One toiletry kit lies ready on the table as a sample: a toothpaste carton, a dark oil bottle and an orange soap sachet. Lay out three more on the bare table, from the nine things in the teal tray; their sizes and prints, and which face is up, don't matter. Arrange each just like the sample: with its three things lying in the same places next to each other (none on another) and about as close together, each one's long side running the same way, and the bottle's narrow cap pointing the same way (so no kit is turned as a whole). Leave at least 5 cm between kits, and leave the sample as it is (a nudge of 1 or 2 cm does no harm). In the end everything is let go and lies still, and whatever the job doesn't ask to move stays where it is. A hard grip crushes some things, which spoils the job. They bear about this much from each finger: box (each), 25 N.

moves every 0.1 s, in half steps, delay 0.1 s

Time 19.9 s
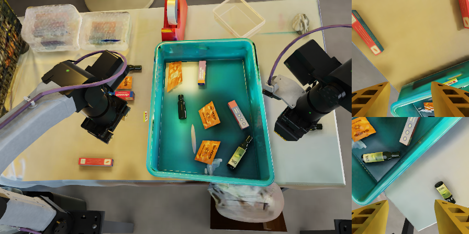C569 R544681308479598502570514570052 L442684313499600499554501584046

R479514488488564472500 L563496515483550497500
R479514488490564471500 L565502513483550497500
R480514489491564472500 L565504513485552496500
R480516489492562471500 L568504514485552496500
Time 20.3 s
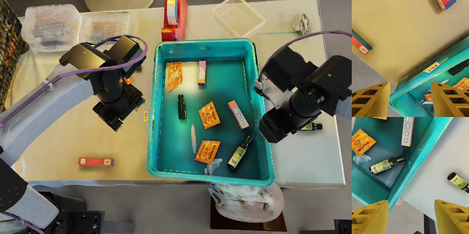C569 R538681306486599501587512548052 L450682318499600497570503571046

R482516488494562470500 L568506514485552496500
R482516488496562469500 L569508516485552496500
R482516488496562469500 L565510513485552496500
R484518487498562470500 L564510512484552494500
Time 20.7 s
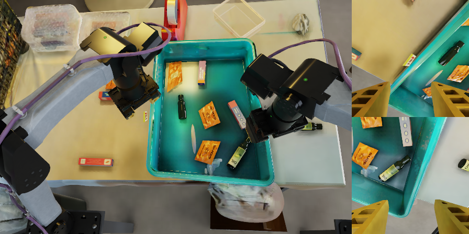C569 R532681304492600500597507524052 L460681324500600495583503555046

R485520486498562470500 L566510511484552494500
R485520486500562468500 L566514511485552493500
R487520487502562467500 L566516508488552494500
R487520487503560466500 L562526506490550492500
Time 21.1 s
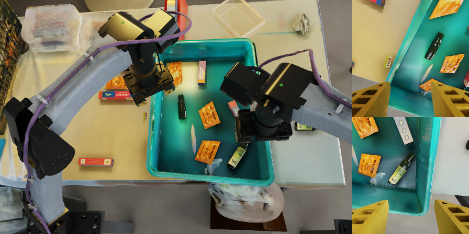C569 R526681301499600499600501497052 L468680330502600495593500537046

R488522486505560465500 L563532507492550491500
R490524485505560465500 L554552501488544494500
R490528485507560464500 L549568500486538497500
R494548485507556464500 L536582492481528501500
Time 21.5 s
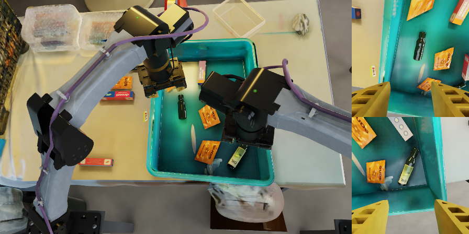C569 R520681299505600499595495471052 L474683333503600494598499520046

R498566487508552465500 L533588492481522504500
R508580490507540468500 L529584490484518501500
R511582495508530473500 L530576491489516498500
R513580501507520475500 L530568491493514493500
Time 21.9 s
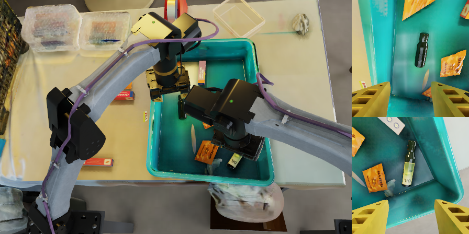C569 R518688296512599497587488452052 L475692333498599488599504515046

R512568504507514478500 L530560494494512492500
R508564504508510480500 L532554497496512491500
R509562503506508481500 L534546501498512489500
R511562502506506481500 L532548497496512491500
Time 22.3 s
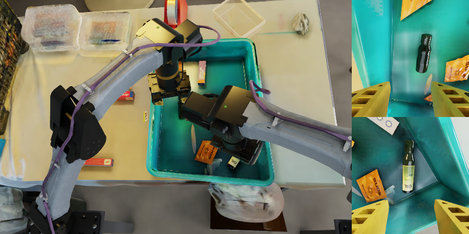C569 R517693296513599497584487447052 L475696333498599487599504513046

R513560501505504479500 L530550494494510492500
R513558501505504479500 L529550492494510492500
R513556501506504481500 L530550494495510493500
R514556500505502479500 L530550494495510493500
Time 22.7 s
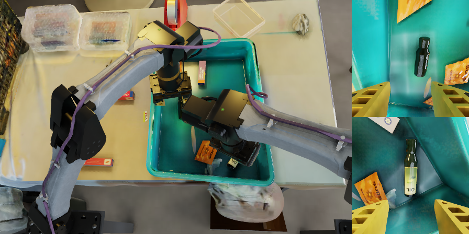C569 R516697296513599497583487445052 L476699333498599487599504512046

R516556499505502479500 L530548494495510493500
R517548500505502479500 L528546491494510495500
R519544499505502479500 L525544490494510495500
R517538500505502479500 L525542490494510495500
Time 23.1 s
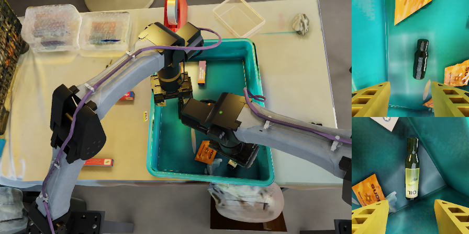C569 R516699296514599497582487445052 L476700333499599488599503512046

R519538499505500479500 L525542490494510495500
R520538498505500479500 L525540490494510495500
R519538499504500481500 L525538490494510495500
R519532499502500482500 L520536491492508496500
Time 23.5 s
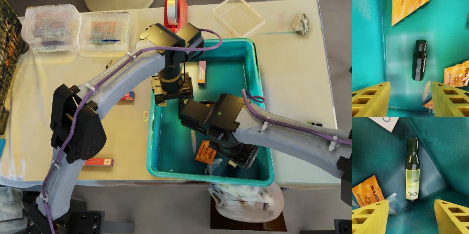C569 R517702296517599498582485445052 L477702333499599488599502510046

R514518503502500489500 L514526493495506496500
R511504502503500493500 L508512497
R507496500
R503494498 L502494503
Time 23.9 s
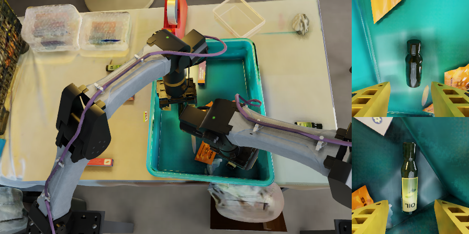C569 R518705297522598500581482444052 L479706332500599485600501508046

R503494498 L499494503
R502494496 L498494501
R502496496 L498494501
R502496496 L498494501
R502496496 L498494501
R501496497 L498494501
R501496497 L498494501
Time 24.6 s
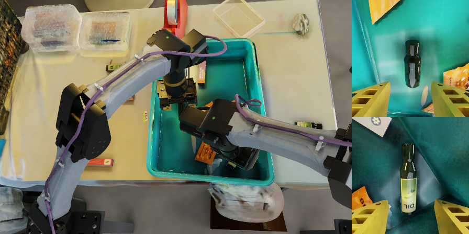C569 R518704297523597500581481444052 L479706332501599485600501507046

L498494501
L498494501
L498494501
L498496501
L498496501
L498494501
L498496501
R503500505498504501500 L501506502500498500500
R508504512498508501500 L503516501500496500500
R507514510498506501500 L503522501
R505522507 L503526501
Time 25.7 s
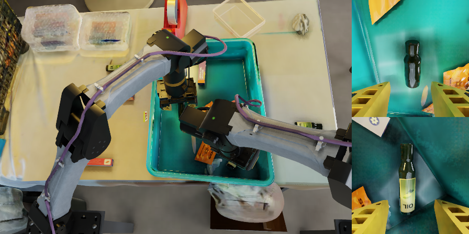C569 R519704296523597499581481444052 L479706332500599485600501507046

R505528507 L503524501
R500530510501506504500 L504522502
R494526512502506506500 L504520502
R492526513502506506500 L504520502
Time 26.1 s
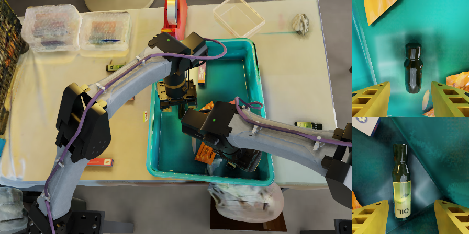C569 R520707295525597498580478444052 L479708332500599485600501507046

R490528514502504506500 L504524502
R492532513502504506500 L503530501
R494530512501504504500 L503526501
R494526512501504504500 L503522501
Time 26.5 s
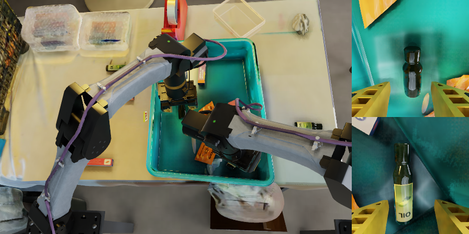C569 R520708295524597499580479444052 L479710332501599485600500507046

R492522513501504504500 L503518501
R494520512501504504500 L503516501
R495520511 L502516499
R495520511 L502516499
